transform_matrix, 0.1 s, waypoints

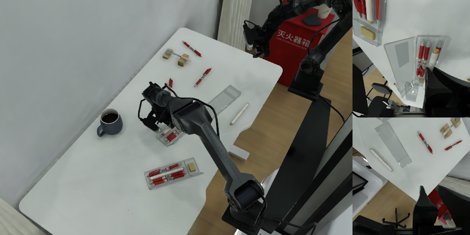R 232 -341 216, 25 -4 -97, 67 -71 20, 38. L 399 69 58, -25 -16 -96, 95 -22 -21, 11. Camera -26 742 1232, 30 -50 -82, -86 -51 0
right matrix: 0.696 0.674 0.248 0.232 0.702 -0.711 -0.039 -0.341 0.150 0.201 -0.968 0.216; gripper: 0.038
left matrix: 0.181 0.952 -0.245 0.399 0.961 -0.224 -0.159 0.069 -0.207 -0.207 -0.956 0.058; gripper: 0.011

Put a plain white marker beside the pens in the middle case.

right matrix: 0.696 0.676 0.243 0.232 0.704 -0.709 -0.043 -0.341 0.144 0.201 -0.969 0.215
left matrix: 0.180 0.954 -0.241 0.402 0.962 -0.222 -0.161 0.070 -0.207 -0.203 -0.957 0.042; gripper: 0.000
